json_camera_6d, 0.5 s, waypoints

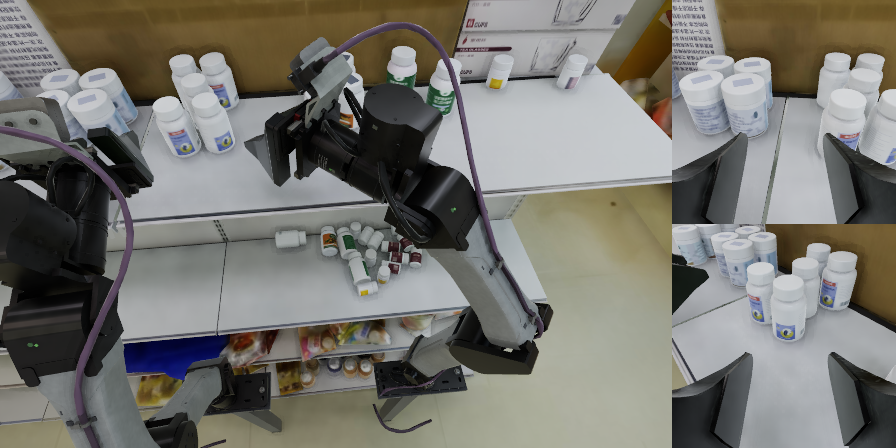R -92 -128 478, -81 -52 27, 58 -68 46, 63. L -308 -111 464, -19 -90 38, 98 -16 10, 62. Camera 911, -1 -57 -82
{"right": {"position": [-0.092, -0.128, 0.478], "rotation": [0.053, -0.526, -0.849, 0.578, -0.677, 0.456], "gripper": 0.063}, "left": {"position": [-0.308, -0.111, 0.464], "rotation": [0.026, -0.395, -0.918, 0.981, -0.165, 0.098], "gripper": 0.062}}

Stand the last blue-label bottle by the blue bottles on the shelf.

{"done": true}
